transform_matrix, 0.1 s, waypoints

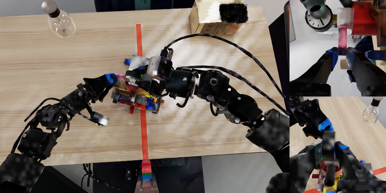R 322 19 247, 29 89 -35, 95 -30 2, 14. L 333 71 210, 52 -85 2, 2 -1 -100, 12. Camera 154 1 750, 22 -2 -98, -5 -100 1
right matrix: 0.090 0.953 0.289 0.322 0.343 -0.302 0.890 0.019 0.935 0.019 -0.354 0.247; gripper: 0.014
left matrix: -0.855 0.022 0.519 0.333 -0.519 -0.008 -0.855 0.071 -0.015 -1.000 0.019 0.210; gripper: 0.012

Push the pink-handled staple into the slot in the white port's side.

right matrix: 0.090 0.953 0.289 0.320 0.343 -0.302 0.890 0.019 0.935 0.019 -0.354 0.244; gripper: 0.028
left matrix: -0.856 0.023 0.517 0.332 -0.517 -0.014 -0.856 0.069 -0.012 -1.000 0.024 0.210; gripper: 0.027
